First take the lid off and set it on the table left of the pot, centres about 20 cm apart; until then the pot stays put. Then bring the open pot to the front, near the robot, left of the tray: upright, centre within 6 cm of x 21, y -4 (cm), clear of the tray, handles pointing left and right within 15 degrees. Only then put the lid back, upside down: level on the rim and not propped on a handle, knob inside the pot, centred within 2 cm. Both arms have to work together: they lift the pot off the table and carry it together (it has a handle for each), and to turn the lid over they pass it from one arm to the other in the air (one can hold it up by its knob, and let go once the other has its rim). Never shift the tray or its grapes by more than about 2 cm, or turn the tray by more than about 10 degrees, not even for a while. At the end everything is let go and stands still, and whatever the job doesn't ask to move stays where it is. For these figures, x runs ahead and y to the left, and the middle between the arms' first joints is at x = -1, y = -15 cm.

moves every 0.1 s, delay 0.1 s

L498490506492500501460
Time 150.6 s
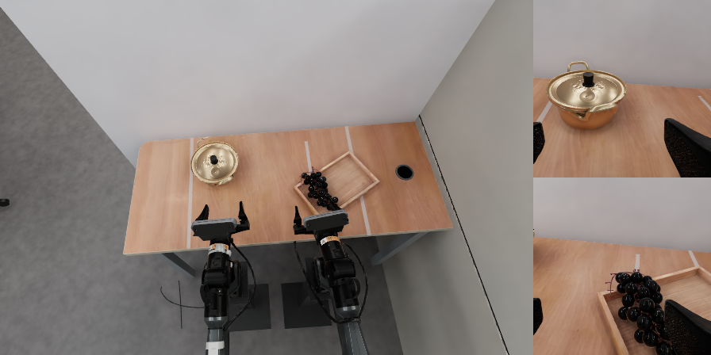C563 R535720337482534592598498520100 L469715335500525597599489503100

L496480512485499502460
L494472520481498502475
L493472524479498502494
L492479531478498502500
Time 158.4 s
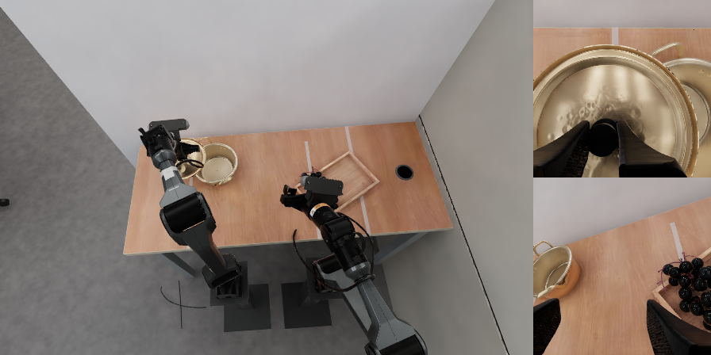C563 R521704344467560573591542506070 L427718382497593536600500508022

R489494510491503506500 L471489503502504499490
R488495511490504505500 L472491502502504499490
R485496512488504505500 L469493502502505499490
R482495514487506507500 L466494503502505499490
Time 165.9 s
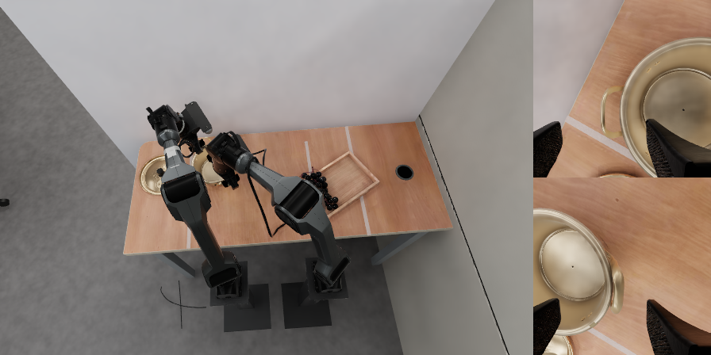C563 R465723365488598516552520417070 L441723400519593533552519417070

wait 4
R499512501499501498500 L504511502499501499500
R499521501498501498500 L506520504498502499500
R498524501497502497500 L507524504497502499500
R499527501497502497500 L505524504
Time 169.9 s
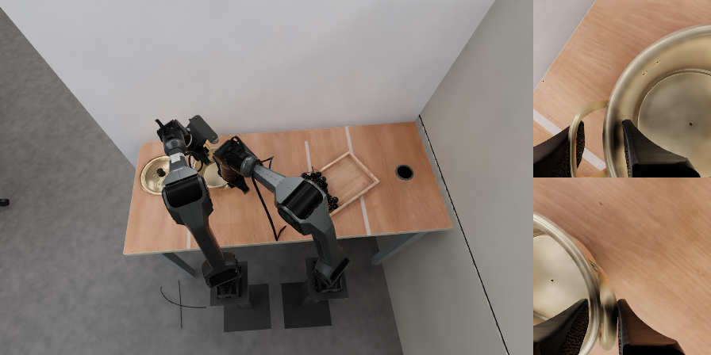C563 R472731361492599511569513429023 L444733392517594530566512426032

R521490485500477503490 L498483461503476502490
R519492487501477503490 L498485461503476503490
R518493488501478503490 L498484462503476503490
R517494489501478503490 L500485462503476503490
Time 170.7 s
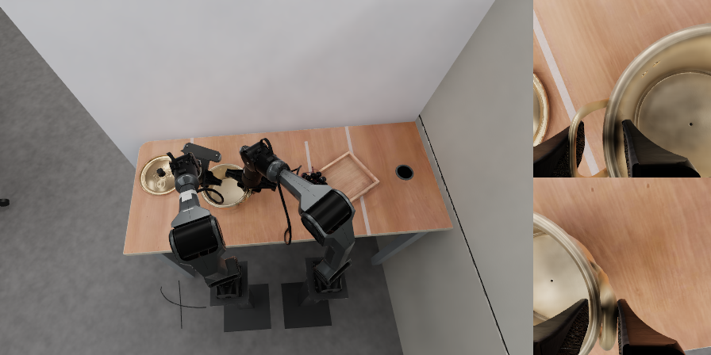C563 R486728353486599502596514477023 L447730364497595532596512473032

R507501493501486502490 L503493475503485503490
R507503492500486502490 L503496474503484503490
R506503493500488502490 L503496477503486503490
R504505494500490502490 L502498481504489504490
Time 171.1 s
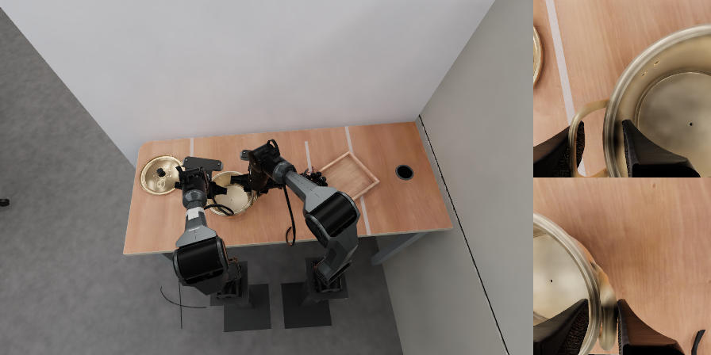C563 R490730350485599499599514496023 L449732353490595529599513492032

R502506496501492502490 L501498486504491504490
R501506496501494502490 L500499489504492504490
R500505496500496502490 L499498492504494504490
R499503497 L498495496504496504490
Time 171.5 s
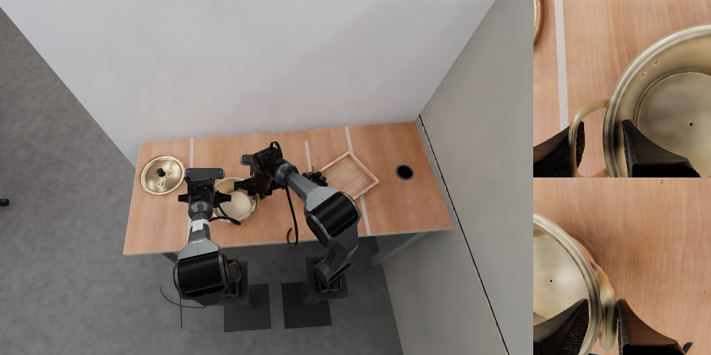C563 R492733349485599497598515509023 L451734347485595528599514505032

R499503498500500502490 L497496499503498503490
R498504498500501502490 L497497500503499503490
R498505498500501502490 L497498501503499503490
R499504499 L497498501503499504490
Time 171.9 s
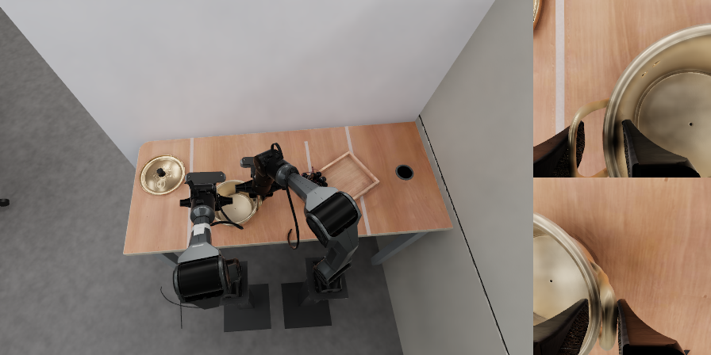C563 R492735348485599497598515513023 L452736344484595527599514509032

R498505499 L497498502503500504490
R498506499 L496499502503500503490
R498505497499502501537 L496499502502501503529
R498504496498502501537 L496499501501501503529
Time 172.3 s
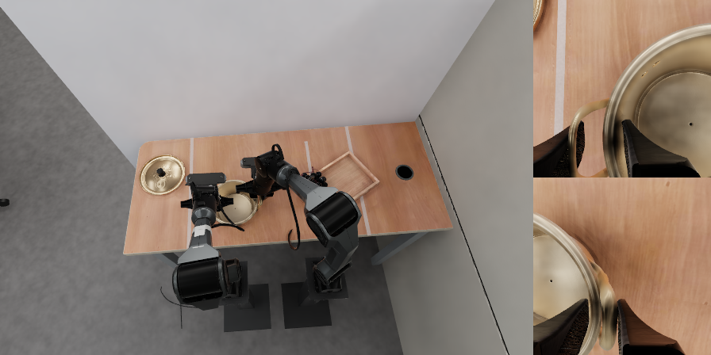C563 R492736349484599498598516514029 L452737345483594530598515510035

R498503496498501501526 L497498500500500502520
R497501497499501501506 L497496502
R498501497 L497496502
R498501497 L497496502
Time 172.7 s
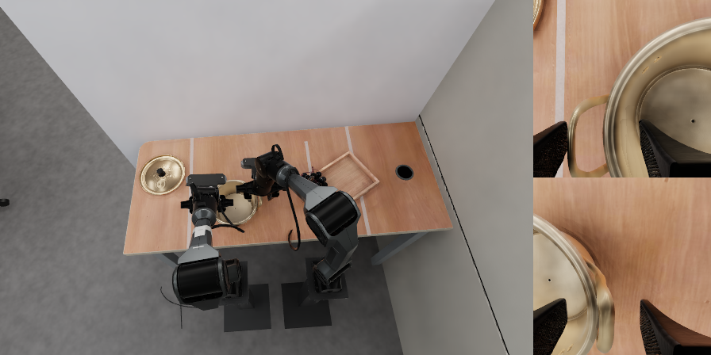C563 R492737349484599498598516513059 L451737344482594529598516509059

R498501498 L498496502
R498500499 L498497502
L499497501
hold
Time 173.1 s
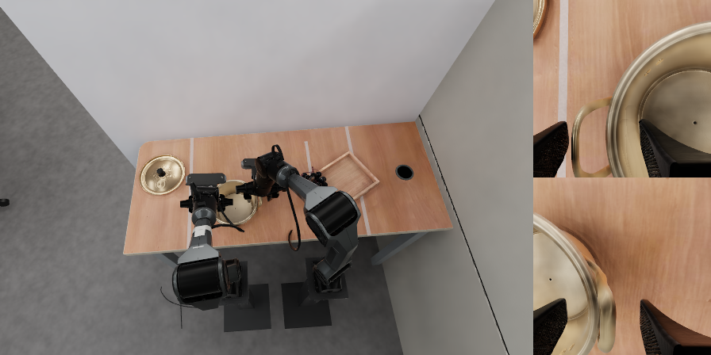C563 R492737348483599497598517512059 L451737345481593530598517509059

hold
hold
hold
hold
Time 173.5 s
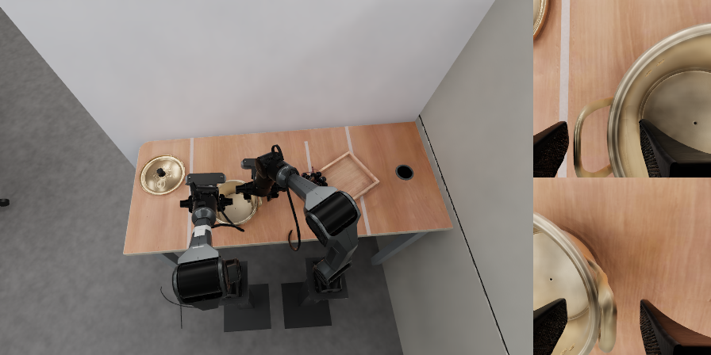C563 R492737348483599497598517512059 L451736345481594530598517510059

R503483500 L500482499501498499500
R505465500501500501500 L500464498502495498500
R507456503505501502500 L496452501504490496500
R509454505508502503500 L493451503504487494500
R506469509512503504500 L483466511503488494500
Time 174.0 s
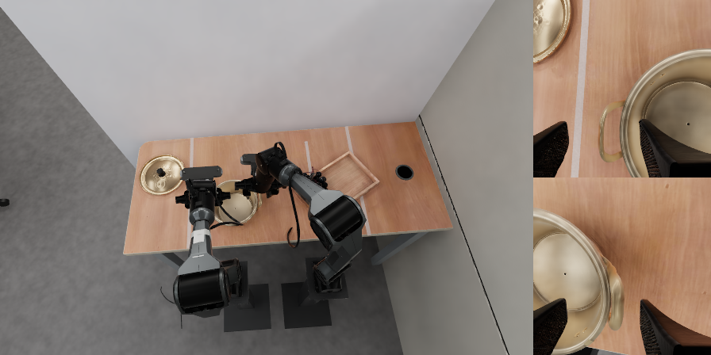C563 R492728349481598500597519512059 L450725346480593531597516516059

R502482512514503504500 L475481518502491495500
R500491512514503504500 L475493520501494496500
R498494512515502504500 L473500523500496496500
R496494512515502505500 L471502526501497497500
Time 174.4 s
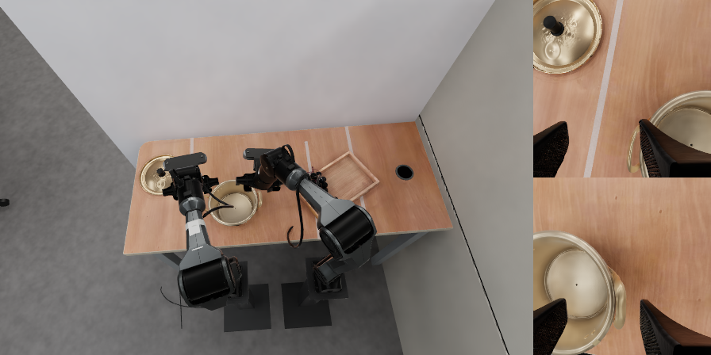C563 R492723352476596513597523510059 L441717351480593531595511528059

R495494512516502506500 L468503529502497497500
R496494510513501505500 L477502523503498498500
R496492509513501505500 L476502524503498498500
R495490509514500506500 L472502526503498498500
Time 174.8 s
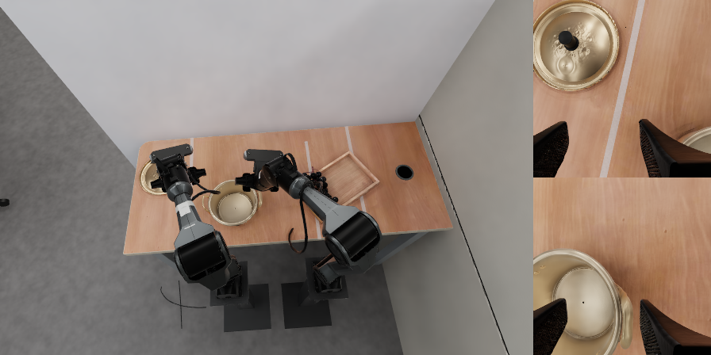C563 R490723354470592526595528511059 L432718358481593531595509531059

R493489510515500507500 L467502531503497498500
R495490508512500505500 L475502523502498499500
R495489507512500506500 L475502523502497499500
R494487506513500507500 L472503525503497498500
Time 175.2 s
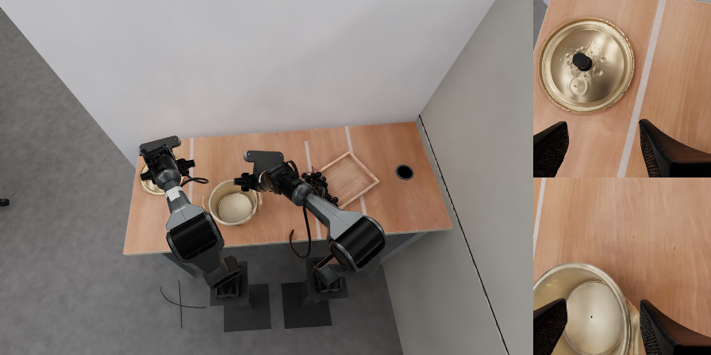C563 R488722356464586537593533514059 L423719365482593531594507534059

R493486506515500508500 L467503529503496498500
R494487505512499506500 L476503521502498498500
R493485504513499508500 L478511520502497498500
R492483502515498509500 L479518519502496497500
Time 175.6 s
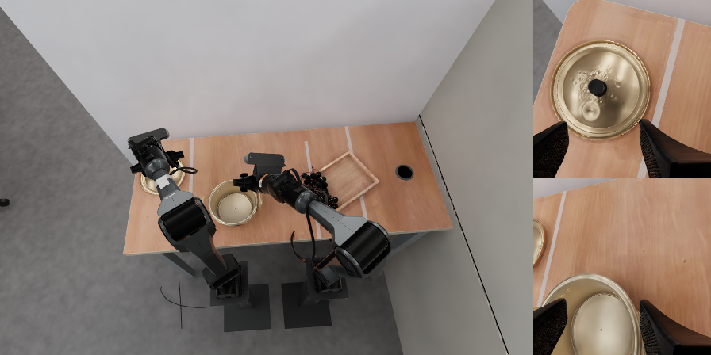C563 R486720357458578546591539517059 L414720373481593532593506537059

R492482502515498509500 L478520519502495497500
R495485502511499506500 L483522516503495498500
R498489502506499503500 L488520512503496499500
R499492502504499501500 L492519509503496499500
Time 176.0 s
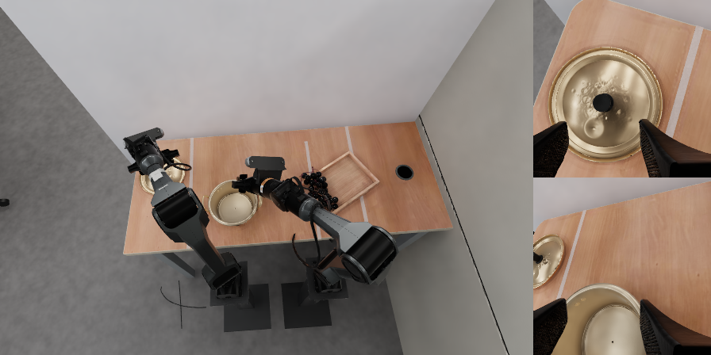C563 R484717358452569554587544522059 L408726378482593531591504540059

R500493501503499501500 L494518506503496498500
R500493501503499501500 L496517504502496498500
R500493501503499501500 L497515503502497498500
R500495501 L497513502502497498500
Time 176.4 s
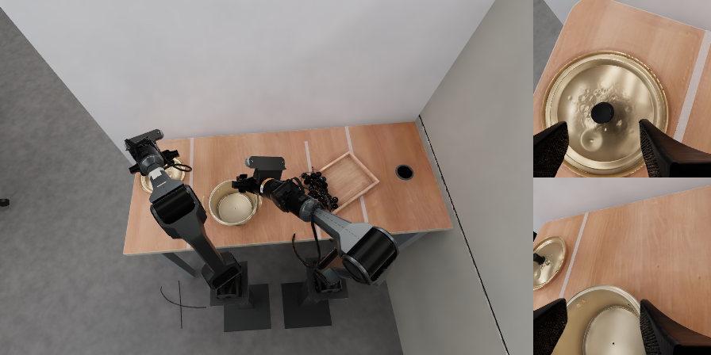C563 R484716358451568555587544523059 L407731380482593532591503542059

R500497501 L497512502502497498500
L496512502502497498500
L496512502502497498500
L497510501501497499500
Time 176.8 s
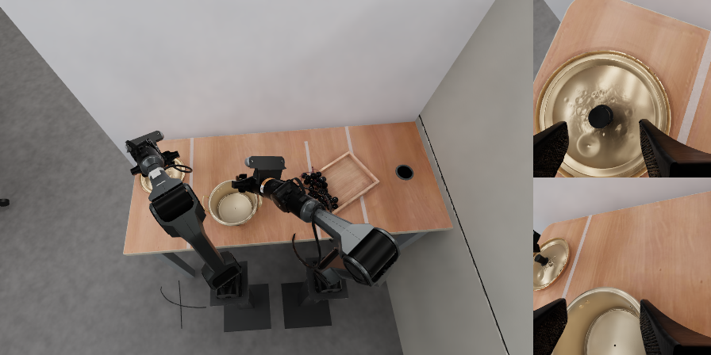C563 R483715358450567555586544525059 L406734381482593533590502544059

L498507500
L498505500
L498504499
L498504499
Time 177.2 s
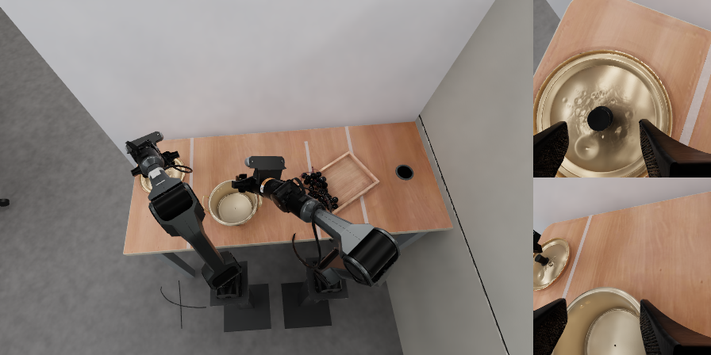C563 R483715358450567555586544525059 L406735381482593533589501545059

L499503499
L499502500
hold
hold
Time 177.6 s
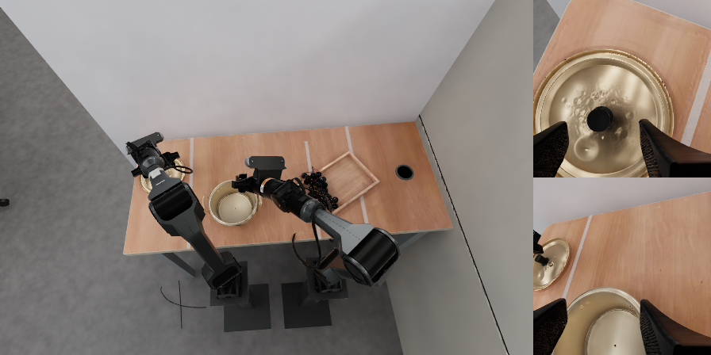C563 R483715358450567555586544525059 L406736381482593533589501546059

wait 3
L497507502
L494513504
L493516505
L493515504
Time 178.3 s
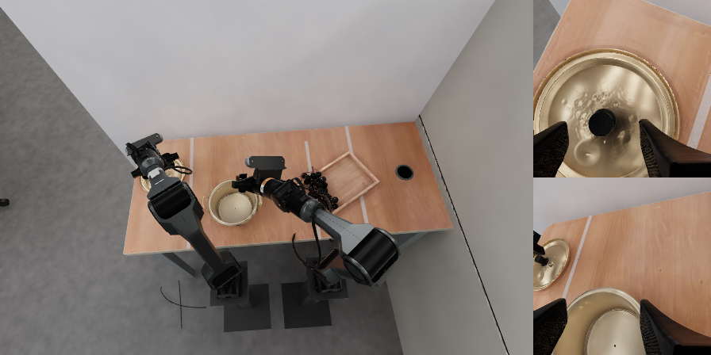C563 R484715358450567555586544525059 L405739381482593533588501547059

L495508504
L497506503
L498506503
L498506503
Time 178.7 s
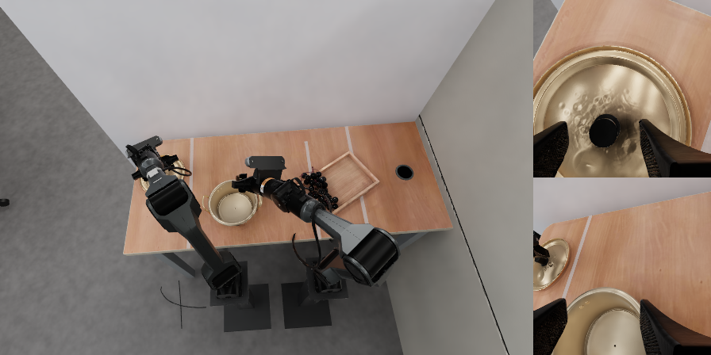C563 R484715358450567555586544525059 L403743382482593533588500547059

L499507502
L500507501
L500507501
L500505500
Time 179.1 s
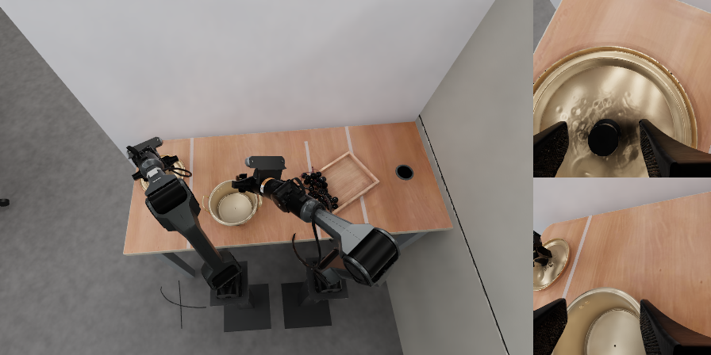C563 R484715358450567555586544525059 L403745382482593533588500547059

L501503500
L501501500500501500460
L501501501500501500460
L501500501500501500460
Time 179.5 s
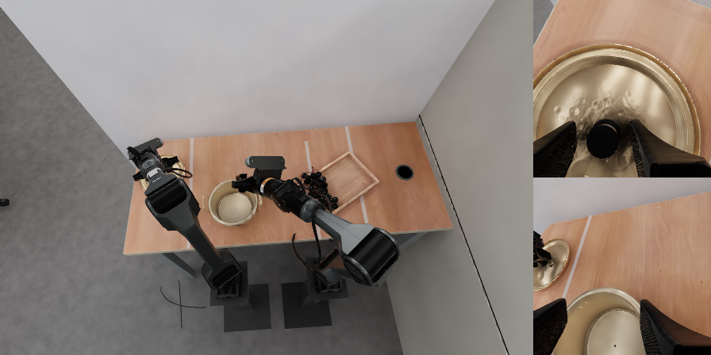C563 R484715358450567555586544525059 L403746382482593533588500547035

L501500500500501500475
L500500500500501500479
L500500500500501500479
L500500500500501500479
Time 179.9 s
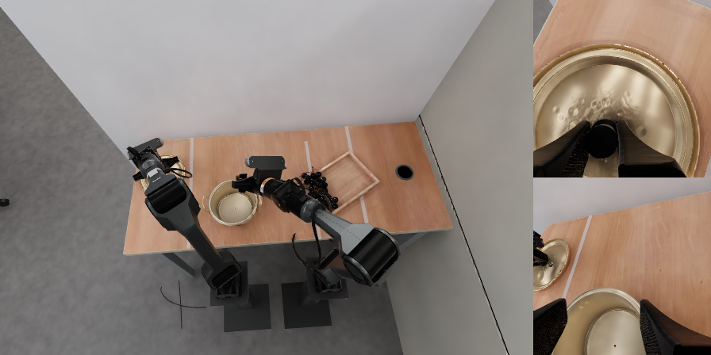C563 R484715358450567555586544525059 L403746382482593533589500546022

hold
hold
hold
hold
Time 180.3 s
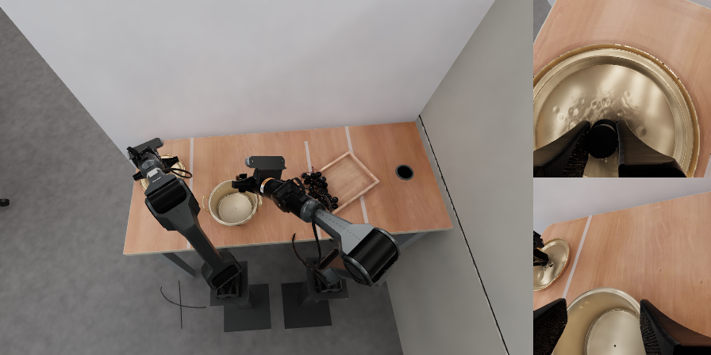C563 R484715358450567555586544525059 L403746382483593533589500546022

R496493497506499505500 L500486500501500498490
R492485494511498511500 L500472500503500497490
R489480491514496515500 L501459501506500493490
R487477488515495516500 L501447503510500491490
R489481490512495512500 L500452504510500492490
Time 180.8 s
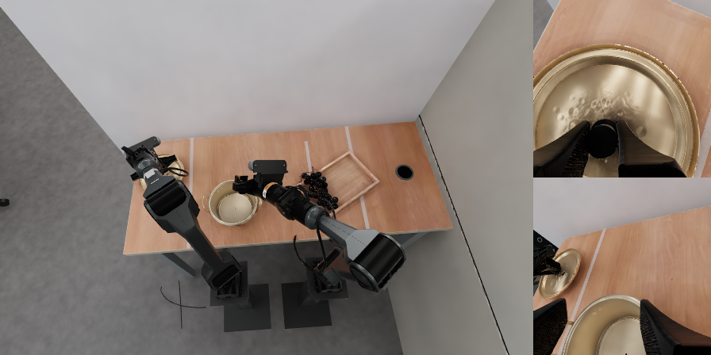C563 R482711356443554561581551530059 L403741381488593535589494546022

R490481487511495512500 L504452503512500490490
R491480484511494513500 L507452501513500488490
R492482485510495512500 L508456501512501489490
R492482483509494512500 L516457498512501489490
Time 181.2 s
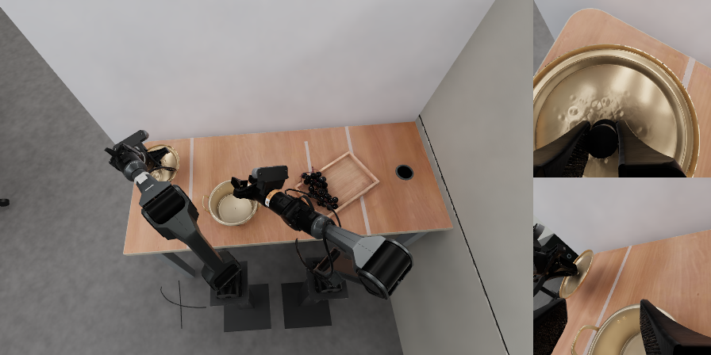C563 R480705352433537564571557541059 L403728382499589546586478546022

R493481481509493513500 L524458494512501489490
R493482481508493513500 L528460492512501489490
R494487486505495509500 L533464489512501489490
R495493492503497504500 L537468487511501489490
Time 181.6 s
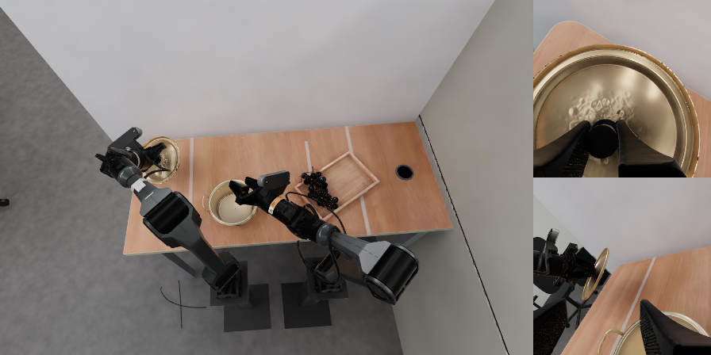C563 R479699348426522563560563549059 L409717380508582557582462543022

R497497496 L540469485511501489490
R498499497 L530475490508501492490
R498500497 L532478489508501492490
R498500497 L536480487509501492490
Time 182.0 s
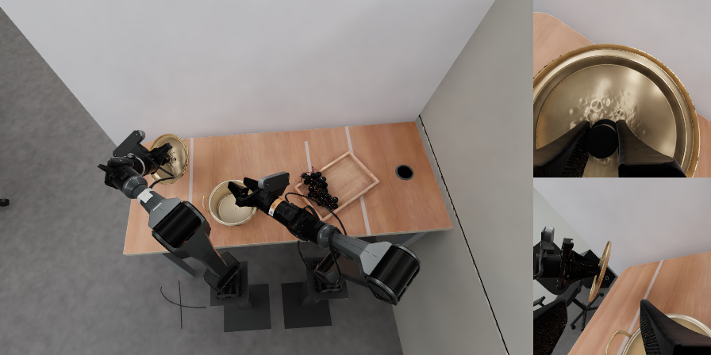C563 R478698346424519562558563552059 L419710376516575565577450539022

L542480484510501490490
L531482489508502493490
L532484489508502493490
L536486487508501493490
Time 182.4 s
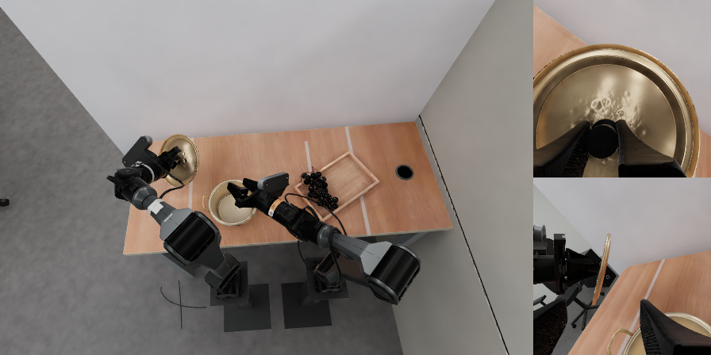C563 R478698346424519562558563552059 L429706372521568571572441535022

L542486484509501492490
L534487488507502493490
L530488490507502494490
L527488491506502495490
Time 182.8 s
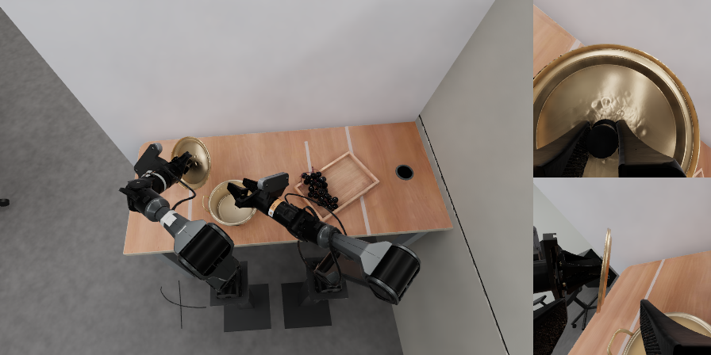C563 R478698346424519562558563552059 L439704367525561575568433531022

L526489491506502495490
L523489493505502496490
L520490494505502496490
L517491495505502497490
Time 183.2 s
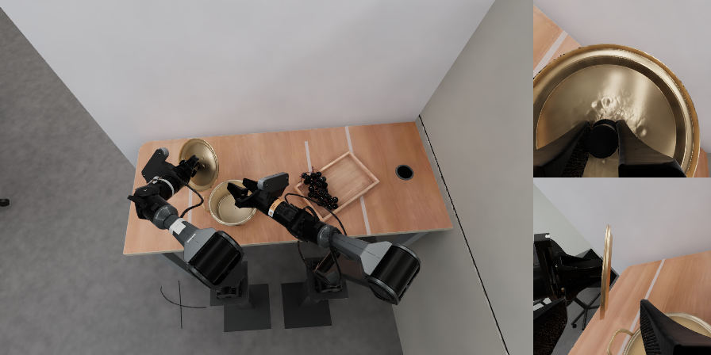C563 R478698346424519562558563552059 L445703365527557578565430529022

L516491496504502497490
L515491496504502497490
L515491496504502497490
L515491496504502497490
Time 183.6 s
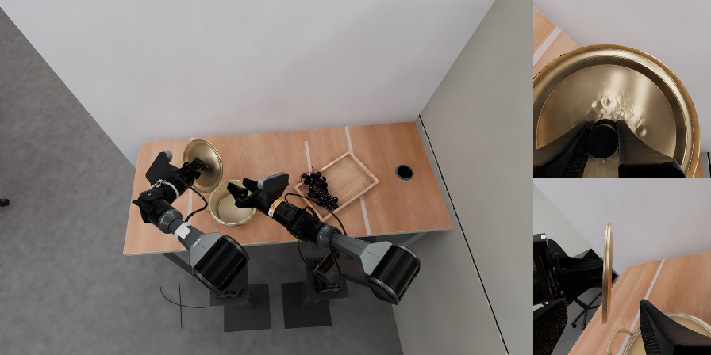C563 R478698346424519562558563552059 L449702363528554579563428527022

L513491497503502498490
L510492498503502499490
L508492499502502499490
L507493500502502498490
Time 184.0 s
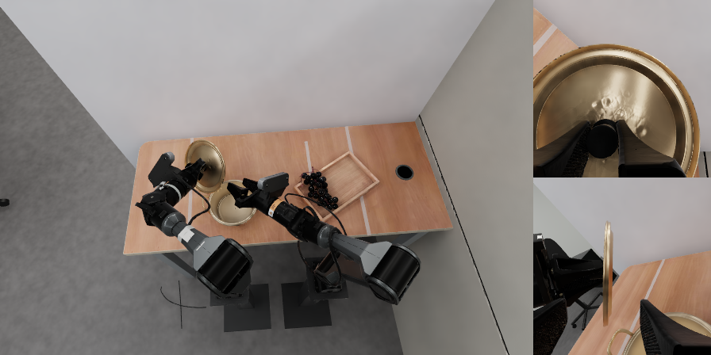C563 R478698346424519562558563552059 L450702362528553580563427527022

L507493500502502498490
L506493500502502499490
L505494500
L504495500
